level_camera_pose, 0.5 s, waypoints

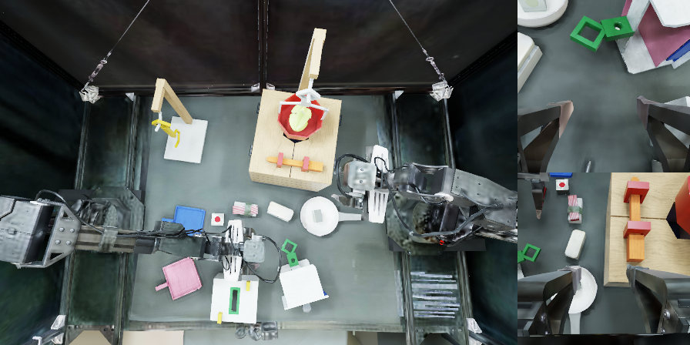R 170 622 80, -60 79 11, 13 -4 99, 45. L -21 806 -88, 61 78 -14, -5 -13 -99, 61. Camera 881, -2 98 17, 100 2 0
R543656270440579511513496599045 L495701228561578486495487401061

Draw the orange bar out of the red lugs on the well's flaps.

R537659282459591506516501599044
